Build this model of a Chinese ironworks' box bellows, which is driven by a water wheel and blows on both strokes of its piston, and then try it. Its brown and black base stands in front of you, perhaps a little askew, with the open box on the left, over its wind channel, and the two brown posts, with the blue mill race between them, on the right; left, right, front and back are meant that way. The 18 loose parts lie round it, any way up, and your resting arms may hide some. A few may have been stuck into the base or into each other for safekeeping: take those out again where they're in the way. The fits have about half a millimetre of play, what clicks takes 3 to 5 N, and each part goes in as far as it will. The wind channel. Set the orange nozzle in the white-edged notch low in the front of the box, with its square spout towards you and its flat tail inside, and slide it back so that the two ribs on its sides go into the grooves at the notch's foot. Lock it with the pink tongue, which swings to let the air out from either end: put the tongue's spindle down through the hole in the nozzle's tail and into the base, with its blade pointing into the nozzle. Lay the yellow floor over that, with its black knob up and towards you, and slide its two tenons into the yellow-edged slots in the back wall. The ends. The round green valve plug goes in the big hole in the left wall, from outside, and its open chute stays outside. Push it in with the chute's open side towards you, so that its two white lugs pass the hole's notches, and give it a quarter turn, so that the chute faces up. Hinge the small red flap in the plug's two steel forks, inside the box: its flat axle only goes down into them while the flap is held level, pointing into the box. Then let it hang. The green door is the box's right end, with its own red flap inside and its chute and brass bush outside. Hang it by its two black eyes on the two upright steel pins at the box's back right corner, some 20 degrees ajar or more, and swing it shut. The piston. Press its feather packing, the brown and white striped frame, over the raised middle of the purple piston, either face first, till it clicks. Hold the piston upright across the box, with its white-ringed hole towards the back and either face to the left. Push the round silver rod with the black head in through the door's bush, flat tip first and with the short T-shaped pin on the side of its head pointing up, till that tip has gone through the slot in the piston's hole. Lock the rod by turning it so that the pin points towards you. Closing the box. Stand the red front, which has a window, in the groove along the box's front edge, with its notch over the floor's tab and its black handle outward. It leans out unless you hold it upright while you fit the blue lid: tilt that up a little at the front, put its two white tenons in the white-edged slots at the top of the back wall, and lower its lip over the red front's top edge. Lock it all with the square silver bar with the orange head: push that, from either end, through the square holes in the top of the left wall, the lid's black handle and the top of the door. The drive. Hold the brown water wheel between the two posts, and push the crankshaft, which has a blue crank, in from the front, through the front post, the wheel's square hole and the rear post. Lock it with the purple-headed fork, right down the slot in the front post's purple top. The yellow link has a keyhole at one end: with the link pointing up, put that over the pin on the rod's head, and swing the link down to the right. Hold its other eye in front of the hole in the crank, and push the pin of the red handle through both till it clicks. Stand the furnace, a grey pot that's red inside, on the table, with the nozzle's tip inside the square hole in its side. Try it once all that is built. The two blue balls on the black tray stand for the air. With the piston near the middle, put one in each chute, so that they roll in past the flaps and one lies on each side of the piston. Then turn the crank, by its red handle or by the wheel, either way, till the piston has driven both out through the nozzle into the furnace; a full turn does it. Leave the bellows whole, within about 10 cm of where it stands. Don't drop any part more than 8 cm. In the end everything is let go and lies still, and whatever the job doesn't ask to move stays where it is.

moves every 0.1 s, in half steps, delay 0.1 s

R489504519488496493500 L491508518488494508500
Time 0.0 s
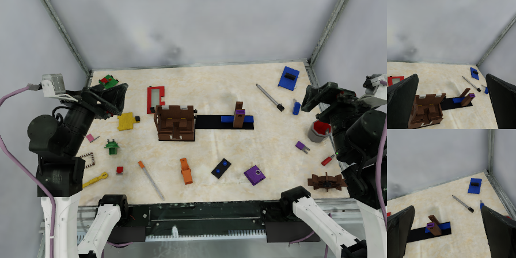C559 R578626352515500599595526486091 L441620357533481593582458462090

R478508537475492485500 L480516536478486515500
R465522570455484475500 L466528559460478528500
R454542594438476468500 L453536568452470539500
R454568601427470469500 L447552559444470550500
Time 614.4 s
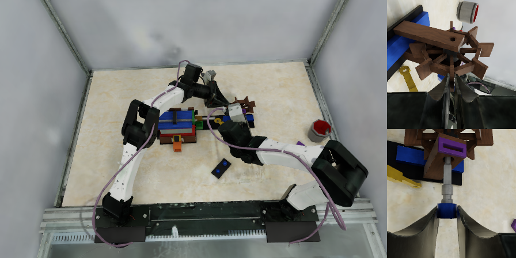C559 R539715377517546587593462502024 L529711403593537500537407502005

R500500513
R500502513
R501502511
R499502507
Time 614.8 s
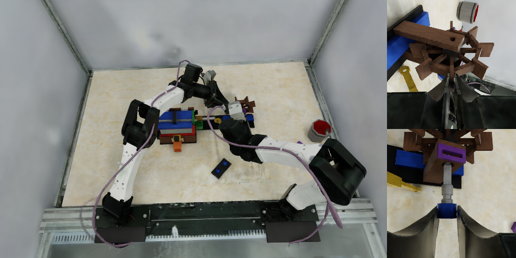C559 R540715379517546587593462502024 L529711403593537500537407502005

R498500505
hold
hold
hold
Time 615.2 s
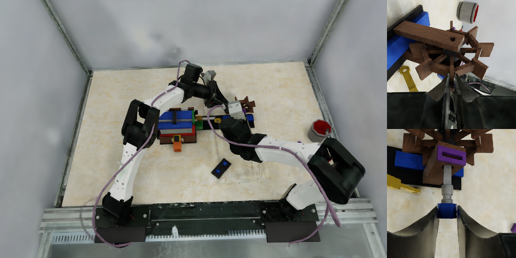C559 R540716380517546587592462502024 L529711403593537500537407502005

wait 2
R497500504
R496500506
R498500510
R497498512
R498498514
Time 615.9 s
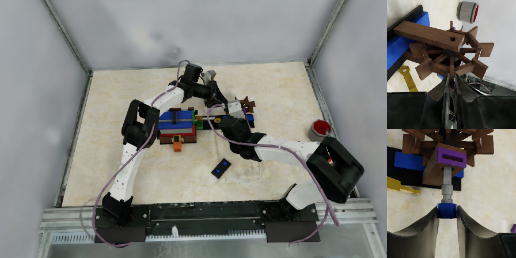C559 R540716381517546587592462502024 L529711403593537500537407502005

R497498517
R498496519
R498496519
R495496518
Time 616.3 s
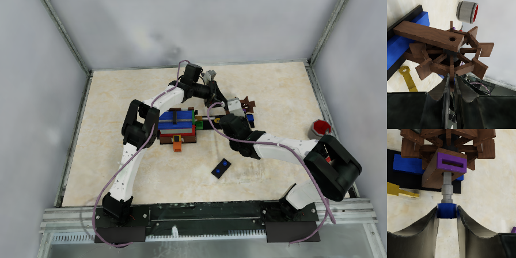C559 R540716383517547586592461503024 L529711403593536500536407502005

R496496515
R495496513
R496496511
R497496508
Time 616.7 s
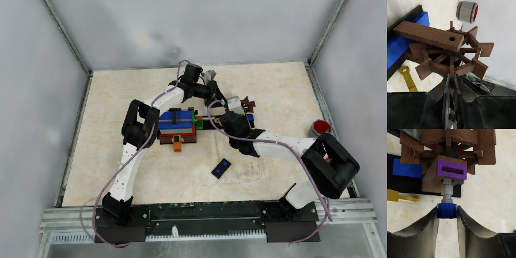C559 R540716385517547587592461503024 L529711403593536500536407502005

R496496506
R496496506
R495496504
R495496504
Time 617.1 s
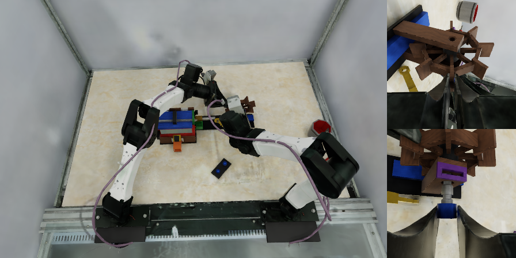C559 R540716385517547587592461503024 L529711403593536500536407502005

R497496504
R497496504
R497496504
R497496504
R497496504
R496496502
R496496502
R496496502
R496496502
R496496502
R496494502
R496494502
R497494504
R498494505
R497494508
R497494508
R496494511
R497494512
R495494513
R496494515
R497494512
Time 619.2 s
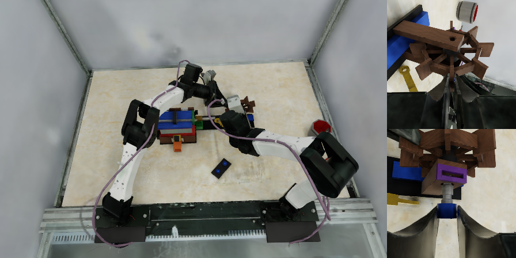C559 R540716386517547587592461503024 L529711403593536500536407502005

R497494512
R496494511
R496494511
R496494511
R496494511
R496494511
R496494511
R496494511
R496494511
R496494511
R496494511
R496494511
R496494506
R495494504
R496492502
R496492502
R496492502
R496492502
R496492502
R496492502
R496492502
R496492502
R496492502
R496492502
R496492502
R496492502
R496492502
R496492502
R496492502
R496492502
R496492502
R496492502 L500500500
R496492502 L500498500
R496492502
R496492502 L500496500
R496492502 L500496500
R496492502
R496492502 L500496500
R497494504
R496494506
R496494506 L500496500
R495494509
R496494511
R495494513
R495494513
R495494513
R495494513
R495494513
R495494513
R495494513
R495494513
R495494513
R495494513
R495494513
R495494513
R495494513
R495494513
R495494513
R495494509
R495494504
R496494502
R497492499
R497494499 L500498500500500500514
R497494499 L500498500500500500508
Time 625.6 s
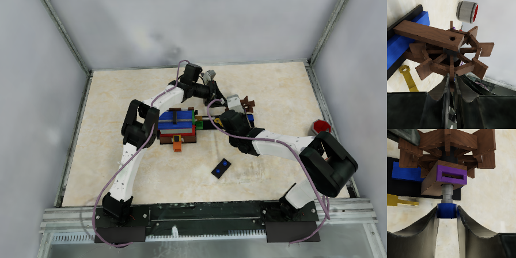C559 R540716386517547587592461503024 L529711403593537499537407502006

R497494499 L501498502500500500507
R496494497 L499496512
R496494497 L498498519508496498500
R498496496 L494500525509492500500
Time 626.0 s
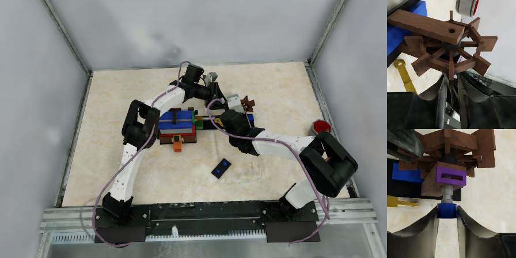C559 R540716387517546587592461502024 L530710399593537494537407505014

R501496497 L490500534509490500500
R503496496 L477500545509488500511
R503496496 L477500545509488500511
R503496496 L480500541509488500508
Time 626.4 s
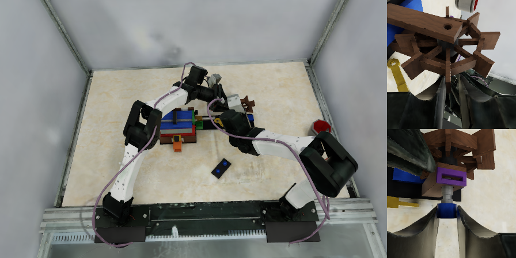C559 R540716387517546587592462502024 L531710398593537494537407504024

R504496498 L488500530508492498500
R504498498 L500502513506496499500
R504498498 L506502499
L506504495
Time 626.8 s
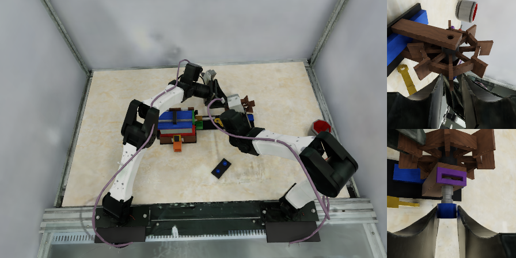C559 R540716387517546587592462502024 L529710403593536500536407502024

L505504493
R503498501 L504504494
R502498504 L502504495
R501498506 L500504496
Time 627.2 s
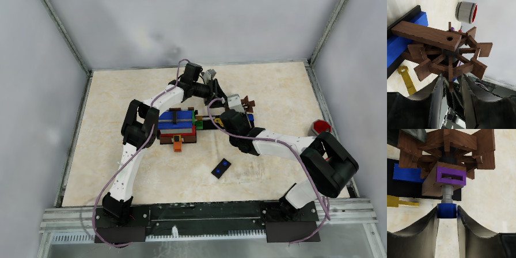C559 R540716386517547587592462502024 L529710403593536500536407501024

R499498507 L500504496
R498498510 L500504496
R498498510 L500504496
R497498512 L500504496
R498498514 L500504496
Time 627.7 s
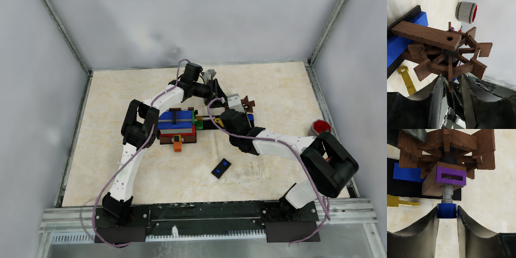C559 R540716386517547587592462503024 L529710403593536500536407501024

R497498512 L500504496
R497498512 L500504496
R497498512 L500504496
R497498512 L500504496
R497498512 L500504496
R497498512 L500504496
R497498512 L501504497
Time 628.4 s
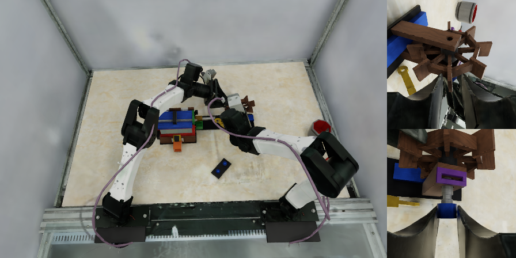C559 R540716387516548586592462503024 L529710403593536500536407501024

R496498511 L499504498
R496498506
R496498502
hold
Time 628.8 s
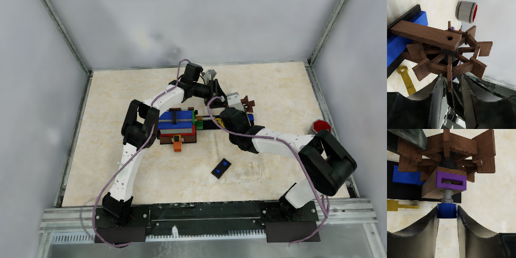C559 R540716388517547586592461503024 L529710403593536500536407501024

hold
hold
hold
hold
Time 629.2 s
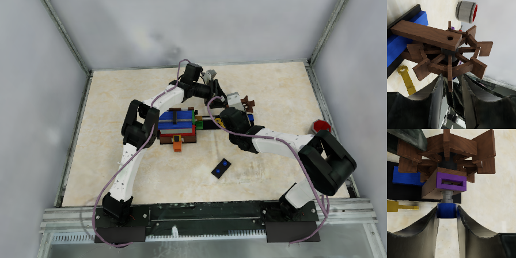C559 R540716388517547586592462503024 L529710403593536500536407501024

R503498501505502502490
R501498502507502501490
R502498504507502501490
R503498505507502501490
R501498506
R501498506
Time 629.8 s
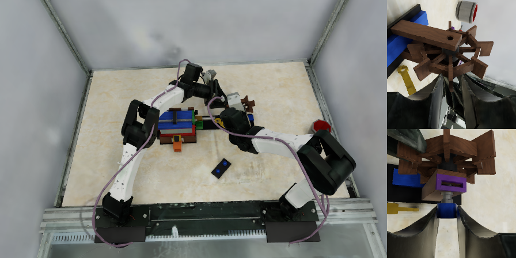C559 R540716389517546587592462501024 L529710403593536500536407502024

R502498508
R502498508
R502498508
R499498507
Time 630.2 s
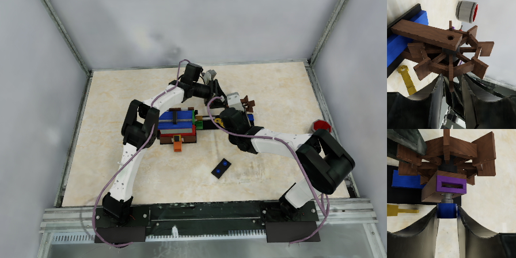C559 R540716389518545588592461501024 L529710403593537500537407502024

R498498505
R498498505
R498498505
R498498505
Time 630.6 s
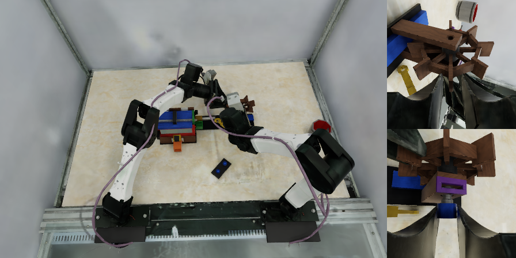C559 R539716390518544588592461501024 L529710403593537500537407502024

R497498504
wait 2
R497500504
R498498505
R497498508
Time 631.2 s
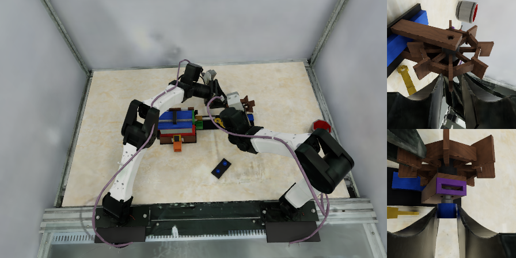C559 R539716390518544588592462501024 L529710403593537500537407502024

R497500508
R497500508
R499500507
R499500507
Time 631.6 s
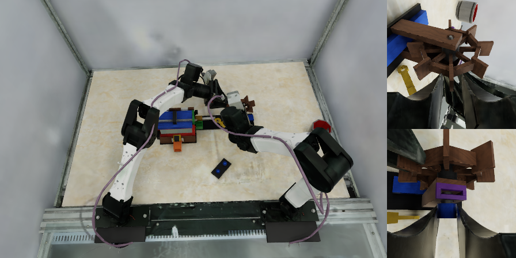C559 R539716392517543589593463500024 L529710403593537500537407502024

R498500510
R499500507
R498500505
R497500504
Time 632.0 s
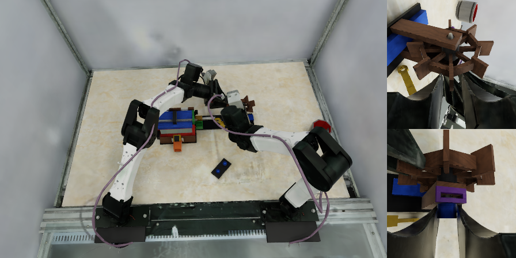C559 R539715393517543589593462500024 L529710403593537499537407502024

hold
hold
hold
hold
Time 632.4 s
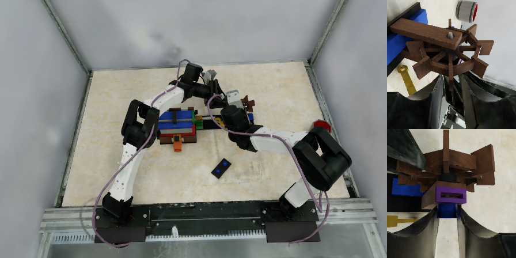C559 R539715393517543589592462501024 L529710403593536499536407502024

hold
hold
hold
hold
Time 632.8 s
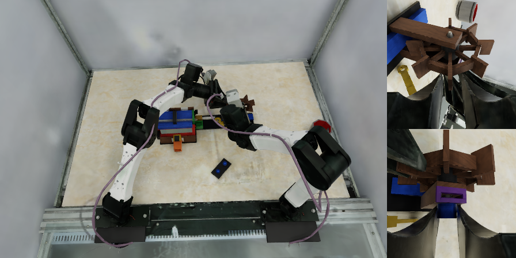C559 R539715393517544588592461501024 L529710403593536499536407502024

hold
hold
R498500501 L494498501
R499500503 L487494504
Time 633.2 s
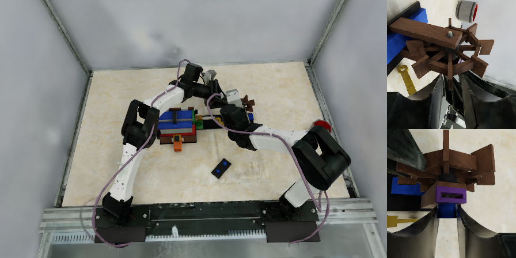C559 R539715393517544588592461501024 L529710403593536499536407502024

L478490506
L474484506
L469480510
R499500498 L467476514
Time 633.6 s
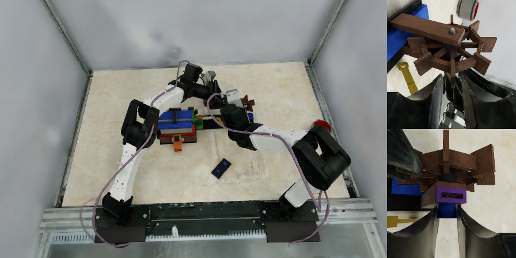C559 R539715393517544588592462501024 L527711402593537498537407504024

R499500498500500500525 L470472512
R499500498500500500525 L476468510506502499500
R500492473497498499524 L481466507508502498500
R508496443492498493505 L486462507508502498500
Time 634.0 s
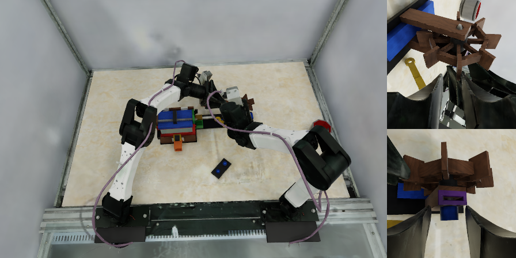C559 R537711396515540590594467499049 L524712403592538497539408506024

R531500405485498487500 L489458510511500495500
R559514375476498478500 L492458511511500495500
R607542363450492466500 L486424507513500494512
R646574357429486455500 L479394503513500494512
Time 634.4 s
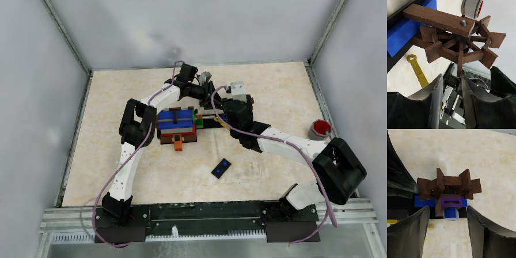C559 R536694389509532594598479498051 L523712403592539496539408507027

R668604365405476446500 L477366485522486500509
R678628368387466442500 L476338469538472504500
R662642376376456443500 L483342452552454510500
R641642378371446450500 L494362456562440514500
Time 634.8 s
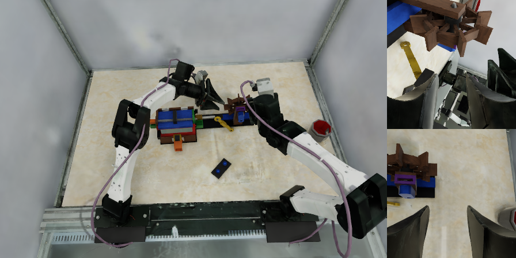C559 R562692382513551585595469504051 L518700396590543505543410506036

R616644381369442460500 L510404466566434517500
R599646385366440468500 L514440480564430518500
R582648391365442475500 L504464500559426516500
R573642391369444482500 L495468512558424514500
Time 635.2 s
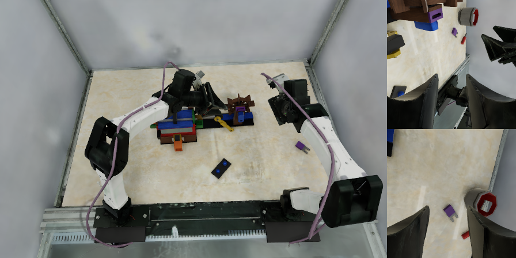C559 R583699381515578561587461530051 L521693382580549535554416494036

R563634396373448486500 L489462519559424511500
R555626398378452491500 L487452520562426508500
R543630401379454494500 L486452522561426506500
R533632404380458496500 L482456522560426504500
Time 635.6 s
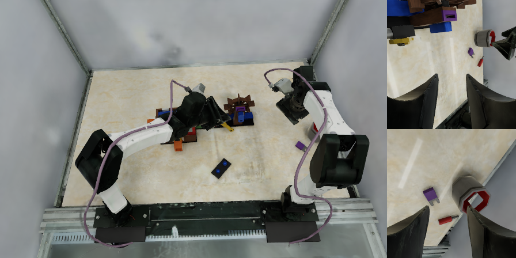C559 R595712383516594530577470555051 L522698376563547562565425490036

R516616396399466498500 L478464524557426503500
R503594387418474500500 L473468522557426503500
R497564381434482501500 L472480525558426505500
R495552385441486502500 L472502525557426508500
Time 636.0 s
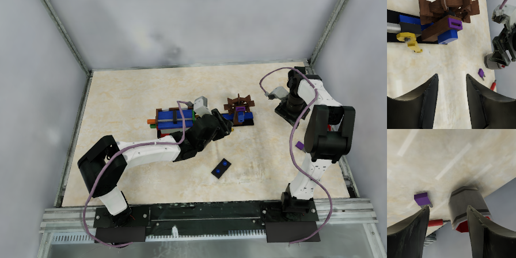C559 R598723385516598512571480568051 L523699373543533584572432490036

R492554384442488504500 L468526527554428509500
R492558384442488504500 L464532527550430507500
R491554386442490504500 L463532534543440501500
R490552385444490503500 L465532537536450496500
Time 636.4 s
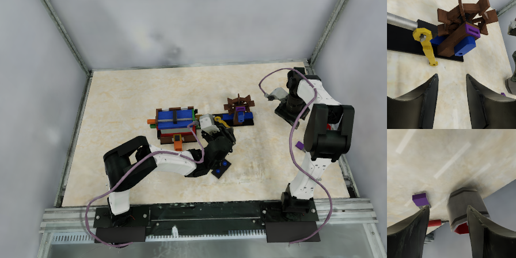C559 R598724386516598511570481569051 L523712374520518596581442494036

R491550382444490503500 L468518534527462491500
R489544383445490505500 L472506529519472489500
R489544381445490505500 L477490525514478487500
R490544380445490505500 L480486523510482488500
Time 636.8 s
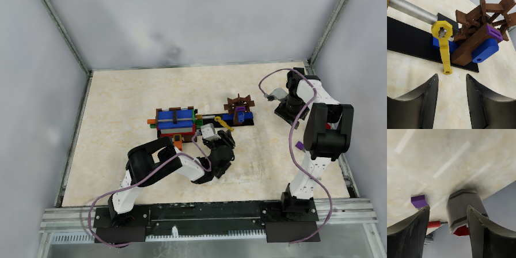C559 R599726385517598510569481570051 L522719376512510599581442496036

R490540385446492504500 L479492521507484492500
R491526400453494505500 L479496521506484495500
R492510419462498503500 L478494519507484496500
R494498438472498502500 L480492519505486497500
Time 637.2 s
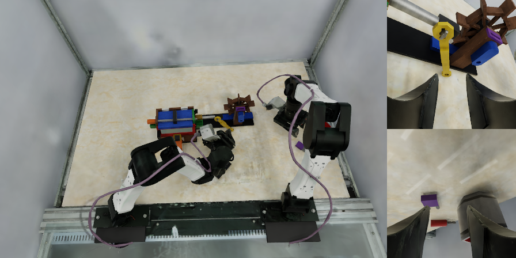C559 R598731377516599497567492574051 L522720377511509599580440496036

R494494452479500502500 L481488516505486497500
R494494461483500502500 L481486516505486496500
R495494471487500502500 L482486513505486496500
R497494481492500502500 L482486513505486497500
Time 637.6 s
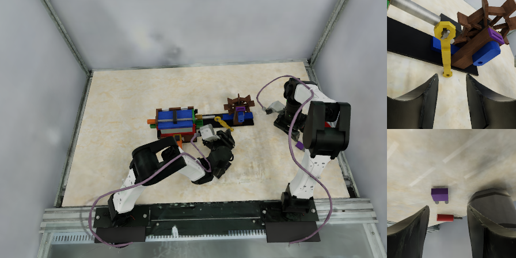C559 R598731373515598490567497574051 L521720378511508599580440496036

R497496490 L484488512505488497500
R498498496 L487490511504490498500
L495494507502494499500
L499494503
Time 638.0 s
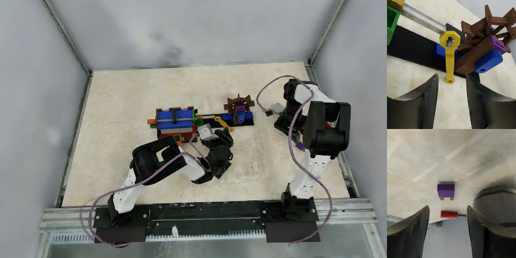C559 R598730371515598487567500574051 L519719379505506600580440500036

R500498504 L504496500
L506496499
L506498499
L504500498
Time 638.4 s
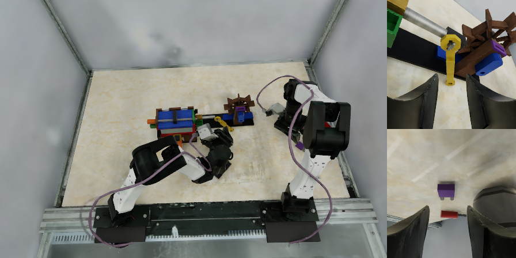C559 R598730371515598487567500574051 L519718380504506600580439500036

L504502498
L504502498
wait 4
L502504499
L502502499
R503512496504500505500
R505522491509500509500
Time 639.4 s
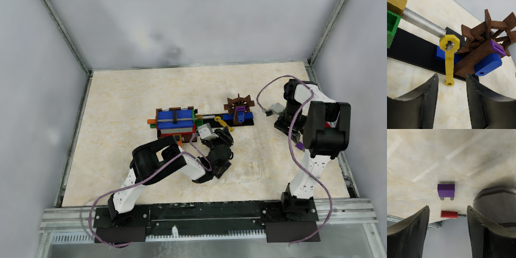C559 R598731371515598487567500575051 L519718380504506600580440500036

R507532488509500509500
R505530493511500508500
R503524505512498507500
R500518509510498506500
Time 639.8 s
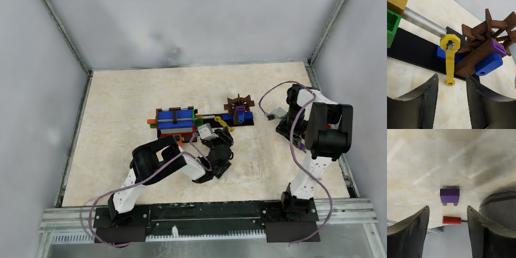C559 R599736368512599488567501574051 L519719380504506600580440500036

R499514507509500505500
R499514507506500504500
R499514503
R499514503
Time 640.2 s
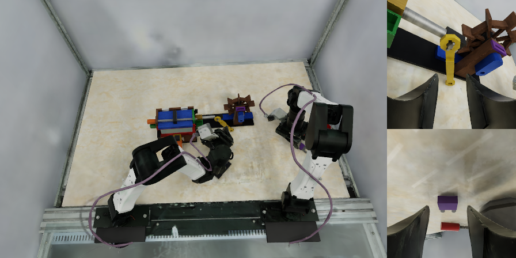C559 R599737368511599490566500575051 L519719380504506600580440500036

R498516501
R497516499502500504489
R499516498501500502489
R497514499501500502492
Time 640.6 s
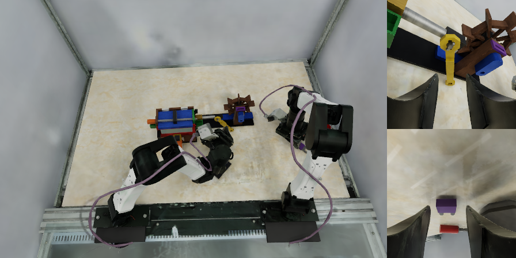C559 R600738369511599491566499575041 L519719380504506600580440500036

R499514498
R499512498
R498512496
R498510496
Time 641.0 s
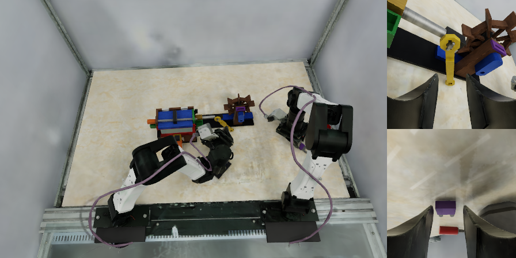C559 R600739369511599492566498575041 L519719380504506600580440500036

R498510496
R498508496
R499508498
R498506496
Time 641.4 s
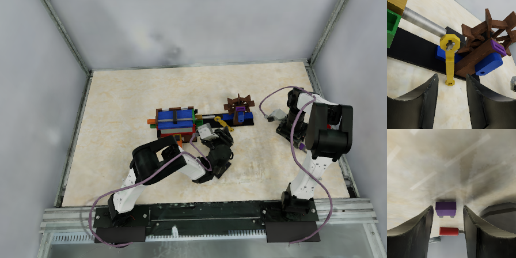C559 R600739369511599492566498575041 L519719380504506600580440500036

R499506498
R499504498
hold
hold
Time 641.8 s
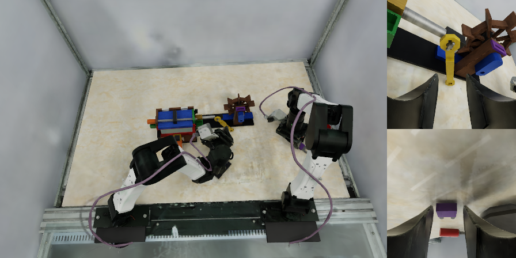C559 R599740369511599492566499575041 L519719380504506600580440500036

hold
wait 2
R497500499500500500495
R497500499500500500495
hold
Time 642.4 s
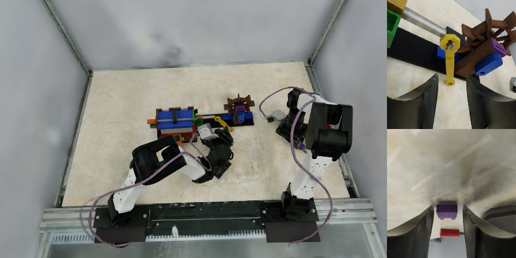C559 R599740368511599492566499575036 L519719380504506600580440500036

hold
R497500499500500500493
R497500499500500500493
R497500499500500500495
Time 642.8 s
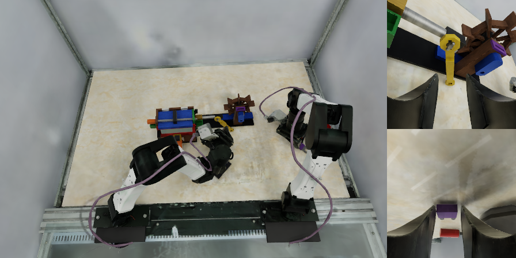C559 R599740368511599492566499575030 L519719380504506600580440500036

hold
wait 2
R498498501500502500493
R500498500500502500493
R500498500500502500495
